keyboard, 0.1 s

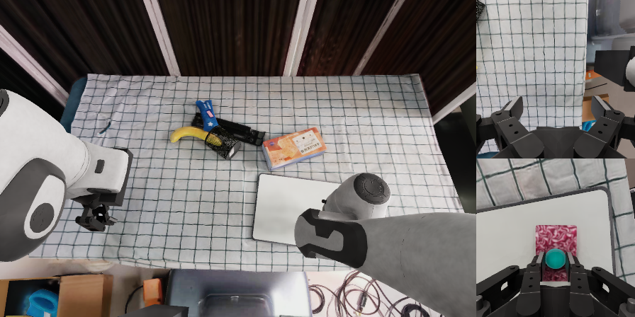R 255 823 153, 1 100 0, -33 0 -94, 26. L -262 544 147, 1 100 0, -5 0 -100, 85. Camera 857, -1 92 40, 100 1 0

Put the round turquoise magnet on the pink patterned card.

R> a1 r1 w2 x21
